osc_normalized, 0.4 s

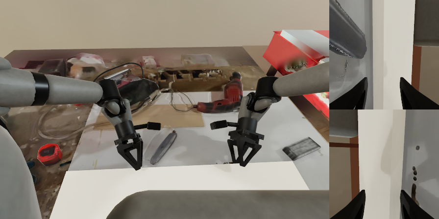R 296 -170 33, -81 30 -50, 53 3 -85, 42. L 289 139 29, -76 -37 -53, -56 -3 83, 41. Base. Camera 64 59 498, 70 0 -71, 0 -100 0

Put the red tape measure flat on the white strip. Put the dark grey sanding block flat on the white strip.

[0.034, 0.013, 0.153, 0.029, -0.362, 0.005, -0.27, 0.052, -0.002, 0.152, 0.015, -0.390, -0.011, -0.27, 0.000, 0.000, 0.000]
